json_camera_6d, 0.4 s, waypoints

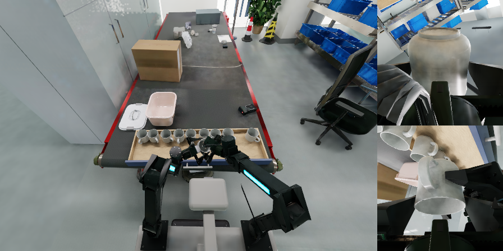R 96 118 853, -61 -13 79, -55 78 -30, 78. L 95 119 873, 90 -38 19, -41 -90 16, 86. Camera 959, -3 -64 -77
{"right": {"position": [0.096, 0.118, 0.853], "rotation": [0.572, 0.618, 0.540, -0.553, 0.776, -0.303], "gripper": 0.078}, "left": {"position": [0.095, 0.119, 0.873], "rotation": [-0.109, 0.221, 0.969, -0.412, -0.897, 0.158], "gripper": 0.086}}

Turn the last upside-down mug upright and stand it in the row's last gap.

{"right": {"position": [0.147, 0.092, 0.876], "rotation": [0.476, 0.778, 0.411, -0.768, 0.595, -0.237], "gripper": 0.036}, "left": {"position": [0.055, 0.138, 0.869], "rotation": [-0.117, 0.238, 0.964, -0.412, -0.895, 0.171], "gripper": 0.088}}
